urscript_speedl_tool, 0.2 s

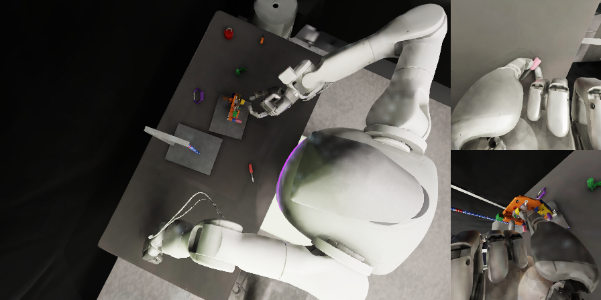R 93 886 260, -98 15 14, 16 14 98, 20, tips -50 -73 198, -47 -98 196, -29 -70 100, -9 -76 95, 8 -85 85. L -269 1079 -316, 19 87 -46, -91 -3 -42, 11, tips -41 87 190, -41 105 190, -23 78 97, -4 79 90, 17 85 83. Camera 1089, 0 100 9, 100 0 0

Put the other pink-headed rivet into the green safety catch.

speedl(in_tool([0.000, 0.000, 0.000, 0.00, 0.00, 0.00]), a=5) # right
rq_move(197) # right
set_thumb([0.000, 0.000, 0.000]) # right
set_index([0.000, 0.000, 0.000]) # right
set_middle([0.000, 0.000, 0.000]) # right
set_ring([0.000, 0.000, 0.000]) # right
set_little([0.000, 0.000, 0.000]) # right
speedl(in_tool([0.026, 0.000, -0.041, 0.00, 0.00, 0.00]), a=5) # left
rq_move(255) # left
set_thumb([0.000, 0.000, 0.000]) # left
set_index([0.000, 0.000, 0.000]) # left
set_middle([0.000, 0.000, 0.000]) # left
set_ring([0.000, 0.000, 0.000]) # left
set_little([0.000, 0.000, 0.000]) # left
